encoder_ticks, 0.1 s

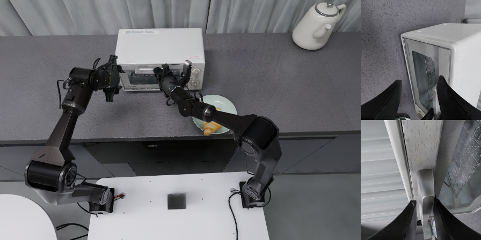R joints 47 102 -69 32 -25 66, 417 53 183, 84 53 -11, -11 -2 -99, 20. L joints -14 81 -82 -2 55 -89, 371 193 211, 62 -17 -77, 74 -20 64, 48. Camera -160 -7 848, 48 -2 -88, -5 -100 0
2580,3204,1259,2408,1758,2804,20,1884,2973,1117,2025,2677,1040,48

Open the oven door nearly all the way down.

2576,3204,1262,2394,1755,2820,14,1884,2973,1117,2025,2677,1040,48
